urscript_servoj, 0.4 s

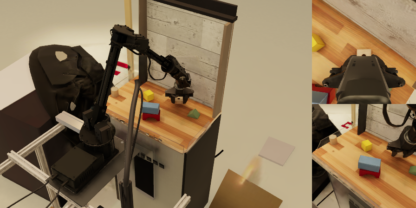R joints -18 22 23 32 34 -76, 352 -69 30, 32 19 -93, 54 -84 1, 29. Camera -514 -550 798, 65 44 -62, 56 -83 0
servoj([-0.3078, 0.3906, 0.4034, 0.5590, 0.6012, -1.3276])
rq_move(114)

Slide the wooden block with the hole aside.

servoj([-0.3162, 0.3770, 0.4221, 0.5925, 0.6571, -1.5246])
rq_move(203)
